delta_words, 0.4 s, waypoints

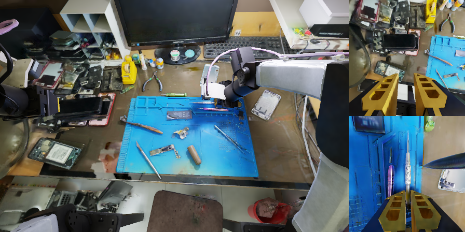R 144 537 362, -33 91 24, 3 -24 97, 5. L -334 336 223, -5 91 42, 99 0 11, 25. Camera 552, -4 87 49, 100 4 0

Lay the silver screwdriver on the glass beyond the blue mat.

R right 5 up 61 near 11 tipaway 4 ccw 2 tipleft 2 close 5 L right 1 down 2 near 1 tipnear 1 open 1
